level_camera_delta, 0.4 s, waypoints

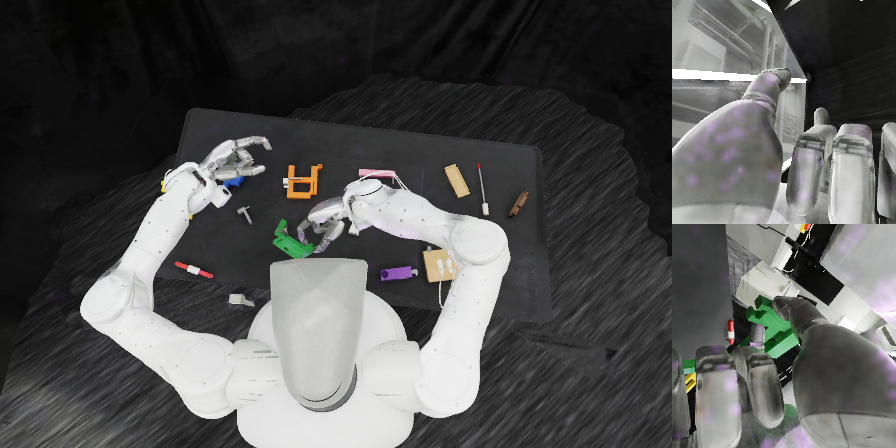R -77 1127 282, -34 61 -71, 77 -25 -58, 21, tips -43 -81 197, -42 -110 198, -24 -78 98, -3 -82 92, 18 -87 80. L -186 938 458, 98 -7 -18, 18 13 97, 46, tips -48 66 199, -49 123 200, -25 75 101, -5 78 96, 15 80 86. Camera 1288, -1 96 30, 100 1 0

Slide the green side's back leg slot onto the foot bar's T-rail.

R527435509450521510479t500500500 L573519424502553506499
